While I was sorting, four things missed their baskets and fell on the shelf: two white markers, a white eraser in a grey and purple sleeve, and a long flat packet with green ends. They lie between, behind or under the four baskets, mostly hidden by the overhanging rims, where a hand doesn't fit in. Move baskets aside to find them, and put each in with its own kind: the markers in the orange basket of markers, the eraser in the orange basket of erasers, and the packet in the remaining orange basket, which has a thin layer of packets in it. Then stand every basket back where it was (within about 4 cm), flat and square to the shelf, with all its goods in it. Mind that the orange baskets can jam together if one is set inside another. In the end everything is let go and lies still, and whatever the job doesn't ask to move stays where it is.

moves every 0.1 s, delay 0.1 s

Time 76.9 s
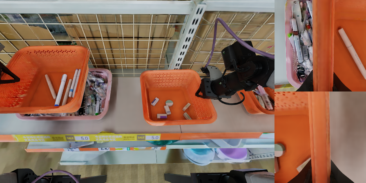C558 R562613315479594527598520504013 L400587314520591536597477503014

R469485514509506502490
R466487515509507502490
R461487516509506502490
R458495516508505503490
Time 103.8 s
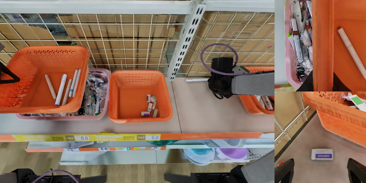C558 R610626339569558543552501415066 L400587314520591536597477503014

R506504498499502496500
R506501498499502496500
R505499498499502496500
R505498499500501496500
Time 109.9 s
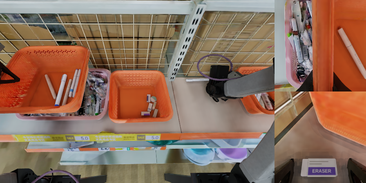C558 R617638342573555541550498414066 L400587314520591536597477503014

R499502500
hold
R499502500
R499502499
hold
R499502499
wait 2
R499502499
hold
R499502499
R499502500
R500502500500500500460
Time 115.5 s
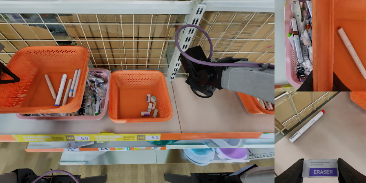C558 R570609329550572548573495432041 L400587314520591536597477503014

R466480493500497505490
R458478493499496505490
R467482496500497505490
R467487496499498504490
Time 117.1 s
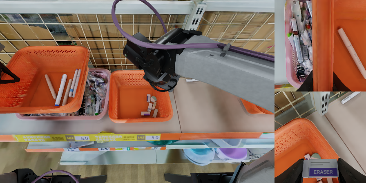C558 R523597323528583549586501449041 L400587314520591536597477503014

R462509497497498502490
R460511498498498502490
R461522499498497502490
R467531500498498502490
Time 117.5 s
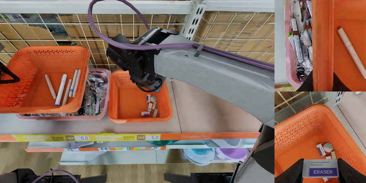C558 R512600322524585547588502452041 L400587314520591536597477503014

R472534503
R473539506500500503490
R474543508501500504490
R476547508502499504490
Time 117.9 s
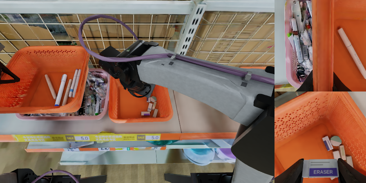C558 R507610322523586545589500454041 L400587314520591536597477503014

R480541507502500503490
R483540505501500502490
R485535505501500501490
R488535503
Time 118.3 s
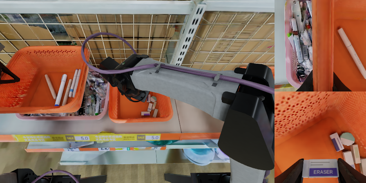C558 R504620323522587544589501454041 L400587314520591536597477503014

R490533501
R492525500
R492521500501500500490
R493520501
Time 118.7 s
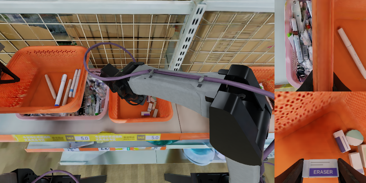C558 R503626323522587544589500454041 L400587314520591536597477503014

R495522500500500499490
R496523499
R496522499
R496519499500500498490
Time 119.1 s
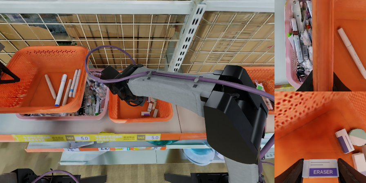C558 R503629323522587543589500454041 L400587314520591536597477503014

R496519499
R496519500
R496516500
R496514500
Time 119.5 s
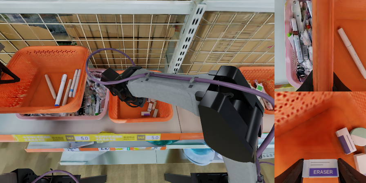C558 R503631323523587543589499454041 L400587314520591536597477503014

R496513500
R496513500
R496513499
R497512499
R496512499
R497512499
R496512499
R496512499
R497512499
R497512499
R497512499
R497512499
R496512499
R497510499
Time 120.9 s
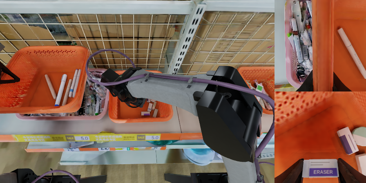C558 R502633323523587543589499455041 L400587314520591536597477503014

R498506500
R499502501
R500502502
R500502502
R500502502
R500502501
R500502501
R501502501
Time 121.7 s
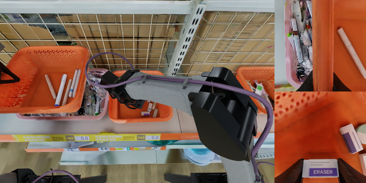C558 R502634323523587543589499455041 L400587314520591536597477503014

R501502501
hold
hold
R501501501501501499515
R501501501501501499515
R501501501501501499513
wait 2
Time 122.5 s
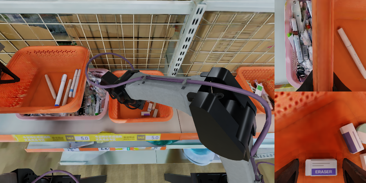C558 R502635323523588542589499454054 L400587314520591536597477503014

hold
R500489501
R500480501
R502459501502501500500
R503440501503502502500
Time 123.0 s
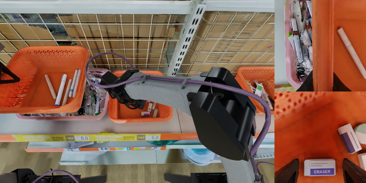C558 R502633323525587542589497454054 L400587314520591536597477503014

R508423500504505504500
R513409499506508506500
R513426499505507505500
R523436497505509504500
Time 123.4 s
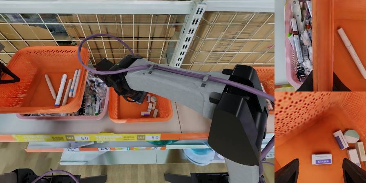C558 R502616323523587544587502451054 L400587314520591536597477503014

R532446496505510503500
R543455500506513504494
R550459504508514507494
R550468504508514506500
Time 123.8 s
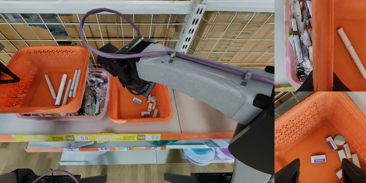C558 R512603323525585546581508441049 L400587314520591536597477503014

R547477506508513507493
R542483509509512508493
R544486509510512509500
R532484510510509508500
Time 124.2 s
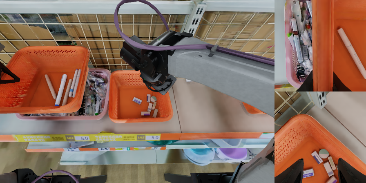C558 R528601323529584545572513431042 L400587314520591536597477503014

R530483511511509509494
R532485512511510509494
R541487511511511509500
R532486510509509508500
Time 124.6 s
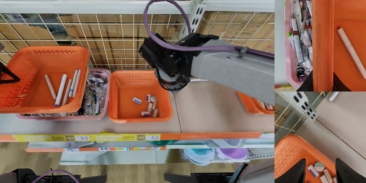C558 R539601325530583547563520425037 L400587314520591536597477503014

R529488512510508508500
R529493515510508509500
R536498515510509509500
R527494513508506508500
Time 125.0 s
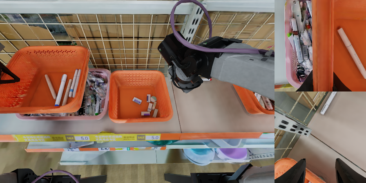C558 R552603327532582548552527419037 L400587314520591536597477503014

R521495515509504508500
R521499518510504508500
R528505519509505508500
R523500517508504507500
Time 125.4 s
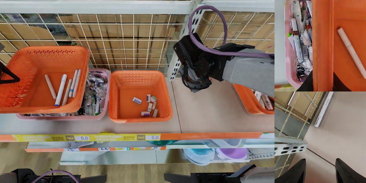C558 R562607330534581548544532416037 L400587314520591536597477503014

R520498520510503508500
R521500522510503508500
R527506523510504508500
R522502520509503507500
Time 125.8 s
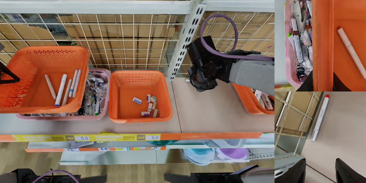C558 R571611334535580549535538414037 L400587314520591536597477503014

R520504521509502507500
R521508523509502507500
R527513525508504507500
R522510521507503505500
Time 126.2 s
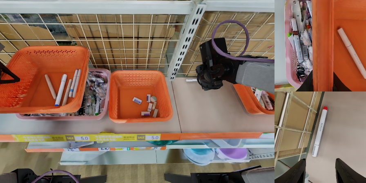C558 R581615339535579551526544414037 L400587314520591536597477503014

R515508521507501505500
R511507519507500504500
R511509519506500504500
R513509516505500504500
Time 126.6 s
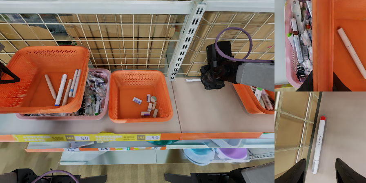C558 R587620342535578551520547414037 L400587314520591536597477503014

R510506514504499503500
R505501512504498503500
R501501511504498502500
R499501510503497502500
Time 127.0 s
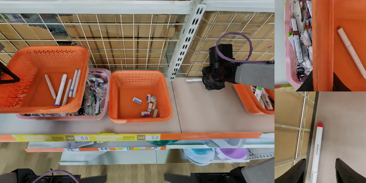C558 R589624344535579551517548414037 L400587314520591536597477503014

R499503509502497501500
R499504508502497501500
R499503508502497501500
R499502508502497501500
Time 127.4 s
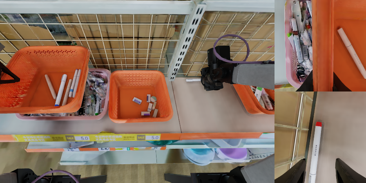C558 R589627345535579550518547413037 L400587314520591536597477503014

R499500508502497501500
R499498507502498501500
R499496507503498502500
R499494507503498502500
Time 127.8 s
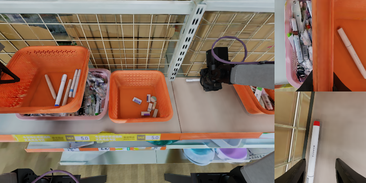C558 R589628345535580549518546413037 L400587314520591536597477503014

R499494508503498502500
R499493508503498502500
R499493508503498502500
R499493507503498502500
R499494508503498502500
R499493508503498502500
R499493508503498502500
R499493508503498502500
R499493508503498502500
R499498511503497502500
R499503515503497501500
R499508518503497500500
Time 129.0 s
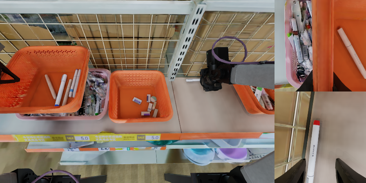C558 R589629345534580549518546413037 L400587314520591536597477503014

R499510518503497500500
R499506518504498500500
R500502518504498500500
R500498516505498500500
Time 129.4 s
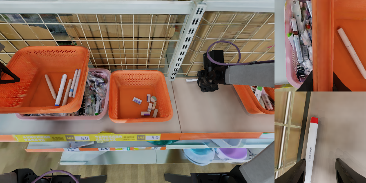C558 R589635348533581549519545413037 L400587314520591536597477503014

R501498515504498501500
R501499513504499501500
R501501513503499500500
R500500511503499500500
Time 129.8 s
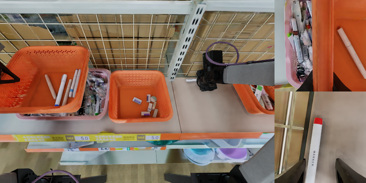C558 R589637350533580550519546413037 L400587314520591536597477503014

R500498511503499500500
R500498510503499500500
R500498508
R500498507
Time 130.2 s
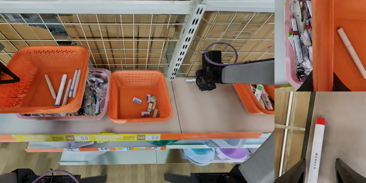C558 R589637352533580551519547414036 L400587314520591536597477503014

R500498505
R500498505
R500498505
R500498505
R500498505
R500498505
R500499504
R500499503
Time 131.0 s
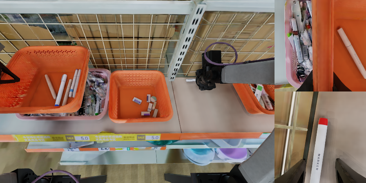C558 R589637353533579552520548414036 L400587314520591536597477503014

R500499502
hold
R500499501
R500499501
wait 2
R499502504500500500487
